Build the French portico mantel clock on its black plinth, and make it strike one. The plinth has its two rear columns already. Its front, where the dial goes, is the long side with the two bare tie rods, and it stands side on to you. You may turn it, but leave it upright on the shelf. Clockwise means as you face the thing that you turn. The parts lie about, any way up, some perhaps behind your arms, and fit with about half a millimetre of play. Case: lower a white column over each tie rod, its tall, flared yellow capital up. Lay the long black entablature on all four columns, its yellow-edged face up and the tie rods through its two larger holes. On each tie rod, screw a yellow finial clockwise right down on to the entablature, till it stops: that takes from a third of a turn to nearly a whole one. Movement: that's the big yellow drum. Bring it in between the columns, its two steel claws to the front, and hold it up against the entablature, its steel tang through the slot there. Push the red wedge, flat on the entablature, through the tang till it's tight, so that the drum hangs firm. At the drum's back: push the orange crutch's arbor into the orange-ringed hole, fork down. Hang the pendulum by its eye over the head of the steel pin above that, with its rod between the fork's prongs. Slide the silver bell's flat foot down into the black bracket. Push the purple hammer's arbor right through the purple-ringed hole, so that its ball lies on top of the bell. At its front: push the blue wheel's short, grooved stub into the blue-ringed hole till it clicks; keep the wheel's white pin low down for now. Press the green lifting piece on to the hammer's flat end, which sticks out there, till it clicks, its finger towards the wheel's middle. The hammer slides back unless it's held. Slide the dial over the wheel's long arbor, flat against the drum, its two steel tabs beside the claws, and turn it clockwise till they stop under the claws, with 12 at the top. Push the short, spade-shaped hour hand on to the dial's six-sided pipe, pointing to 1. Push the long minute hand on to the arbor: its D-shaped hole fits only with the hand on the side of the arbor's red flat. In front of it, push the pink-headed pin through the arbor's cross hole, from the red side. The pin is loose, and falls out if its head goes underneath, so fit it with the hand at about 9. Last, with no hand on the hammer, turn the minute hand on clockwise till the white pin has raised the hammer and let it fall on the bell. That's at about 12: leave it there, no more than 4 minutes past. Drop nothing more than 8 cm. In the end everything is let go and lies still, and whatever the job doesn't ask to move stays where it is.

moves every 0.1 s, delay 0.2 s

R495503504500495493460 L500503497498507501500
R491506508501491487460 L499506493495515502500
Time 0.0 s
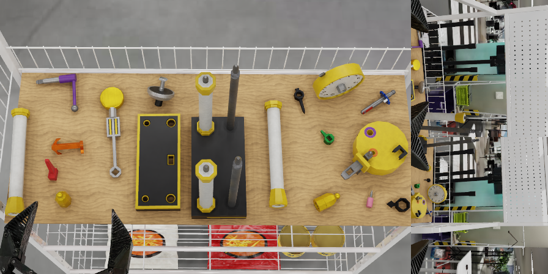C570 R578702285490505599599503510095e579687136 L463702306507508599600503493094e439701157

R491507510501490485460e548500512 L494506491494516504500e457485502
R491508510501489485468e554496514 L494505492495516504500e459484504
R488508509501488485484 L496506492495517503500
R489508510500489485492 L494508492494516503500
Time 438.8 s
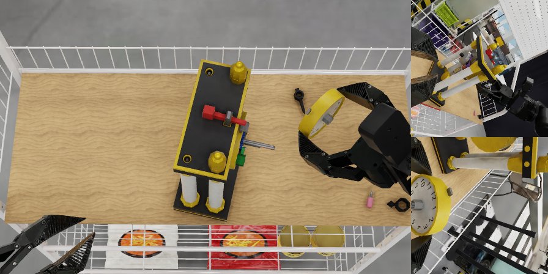C570 R541729346443552563563479574081e620658239 L465711295575520564552543426020e382646201

R485487478496484504490e503500497
R485488478497484503490e501502498
R487488480497486504490
R493493489498492503490
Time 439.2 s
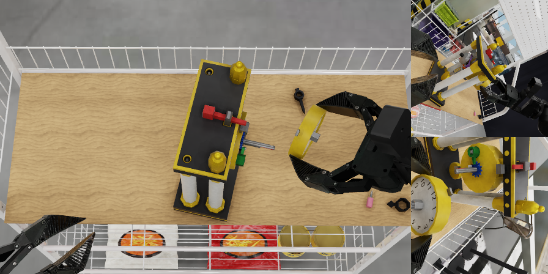C570 R534724335426552543544488589081e622656238 L465711295575520564552543426020e382646201

R493494493498493502490
R489492489497490502490
R490491490498491502490
R495495496499495501490
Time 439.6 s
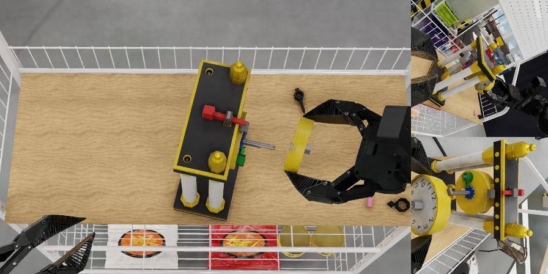C570 R530721328418550528530494595081e621656239 L465711295575520564552543426020e382646201

R494498499
R492499500500499501490
R491499499
R492500499500499500490
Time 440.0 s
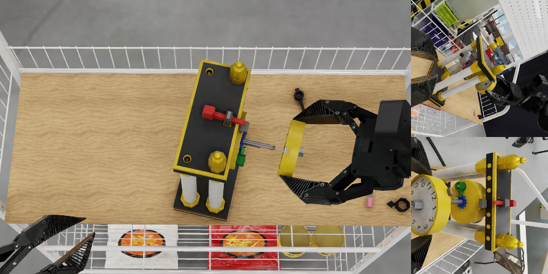C570 R527719326416550522523496597081e620656241 L465711295575520564552543426020e382646201

R493500499500499500490
R492498499500498500490
R492498500
R496499501
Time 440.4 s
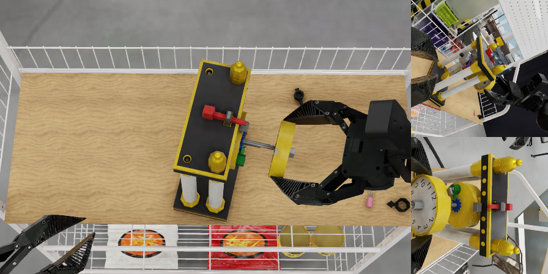C570 R524718326415549521521496598081e618657242 L465711295575520564552543426020e382646201

hold
hold
hold
R499501501
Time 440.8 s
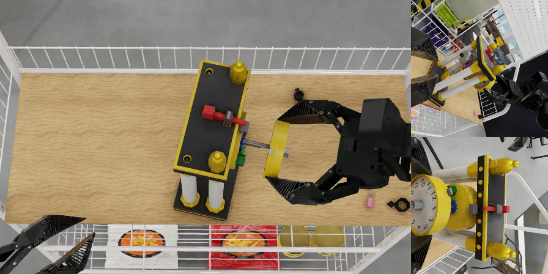C570 R522718326415549520521496598081e617657243 L465711295575520564552543426020e382646201

R498501502499500500490
R496501502
R494499502
R494499501
R494499502
R493499502
